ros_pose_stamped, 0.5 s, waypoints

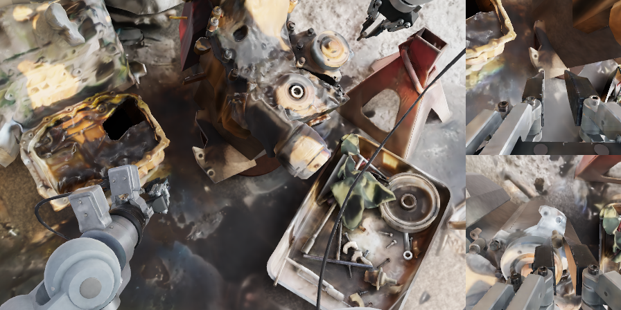R 603 -450 386, 23 18 -96, -79 -54 -29, 13. L 453 20 342, 59 -44 -67, -24 -89 38, 19. Camera 104 6 1195, 38 -13 -92, -33 -94 0
right_pose: {position: {x: 0.6033, y: -0.4498, z: 0.3864}, orientation: {x: -0.875, y: 0.461, z: -0.059, w: 0.136}}
right_gripper: {position: 0.0126}
left_pose: {position: {x: 0.4533, y: 0.0199, z: 0.3423}, orientation: {x: 0.913, y: -0.049, z: 0.338, w: 0.224}}
left_gripper: {position: 0.0194}

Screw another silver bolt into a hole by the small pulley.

right_pose: {position: {x: 0.6059, y: -0.4486, z: 0.3684}, orientation: {x: -0.882, y: 0.448, z: -0.061, w: 0.135}}
right_gripper: {position: 0.0000}
left_pose: {position: {x: 0.4497, y: 0.0339, z: 0.3283}, orientation: {x: 0.921, y: -0.023, z: 0.317, w: 0.223}}
left_gripper: {position: 0.0196}
